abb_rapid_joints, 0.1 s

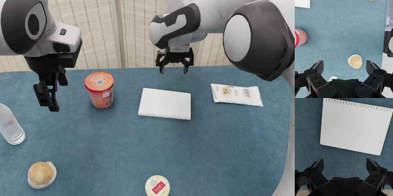R joints 7 36 9 -95 -7 130 151, 660 -70 120, 0 0 -100, -6 100 0, 85. L joints 0 -40 0 -153 0 113 44, 332 253 315, 0 -1 -100, -100 -3 0, 85. Camera -88 13 767, 68 2 -73, 3 -100 0
T_ROB_R: MoveAbsJ [7.1,35.6,9.2,-95.0,-6.8,129.9,150.7], vmax, fine, tool0;
T_ROB_R: g_MoveTo 84.9;
T_ROB_L: MoveAbsJ [0.4,-40.4,-0.3,-153.2,-0.4,112.8,44.2], vmax, fine, tool0;
T_ROB_L: g_MoveTo 84.9;

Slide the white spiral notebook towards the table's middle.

T_ROB_R: MoveAbsJ [8.2,38.5,8.4,-90.7,-6.5,128.7,154.6], vmax, fine, tool0;
